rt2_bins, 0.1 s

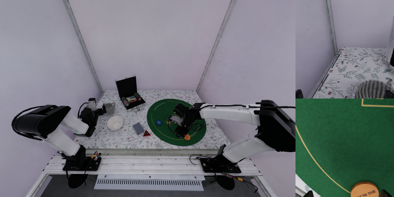R 179 -217 55, 6 8 -99, 72 -69 -1, 79. L 362 423 140, 97 24 -3, 24 -97 -9, 95. Camera -162 2 651, 77 2 -64, 1 -100 -1

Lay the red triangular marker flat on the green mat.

0 128 148 127 127 129 126 40 128 128 128 128 128 128 0
